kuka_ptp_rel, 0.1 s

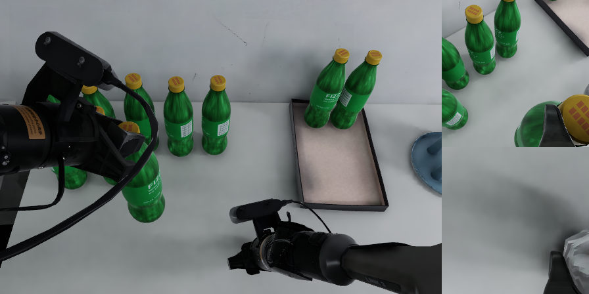R joints 45 96 -35 -27 21 56, 227 -126 19, 28 5 -96, 22 -98 1, 33. L joints -37 72 -83 -2 61 0, 263 79 359, 52 -46 -72, -63 -77 4, 28. Camera 2 -8 721, 56 -6 -83, -4 -100 5

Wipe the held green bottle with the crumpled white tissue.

R: GRIP(22.6)
L: GRIP(0.0)
